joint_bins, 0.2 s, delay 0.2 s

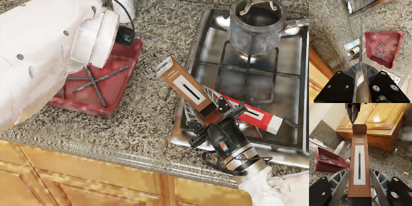R joints 9 -53 -58 -107 35 -33 -74, 533 -31 145, 78 56 26, 37 -76 53, 46. L joints -79 -79 69 -99 -57 22 -33, 576 180 336, 76 18 -62, -64 34 -69, 7. Camera -13 -19 839, 60 9 -79, 6 -100 -7

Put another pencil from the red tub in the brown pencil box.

128 128 128 128 128 128 128 92 121 128 124 132 148 102 117 0
